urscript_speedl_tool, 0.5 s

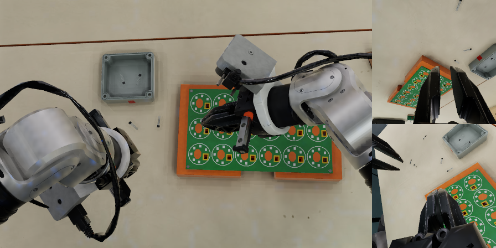R -20 594 164, -80 60 2, 22 26 94, 1. L -125 594 115, 9 99 14, -57 -6 82, 14. Camera 690, -8 96 26, 100 8 0

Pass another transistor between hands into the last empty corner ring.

speedl(in_tool([-0.029, 0.016, 0.031, -0.02, -0.07, -0.39]), a=5) # right
rq_move(255) # right
speedl(in_tool([0.064, 0.022, 0.064, 0.09, 0.32, 0.30]), a=5) # left
rq_move(211) # left
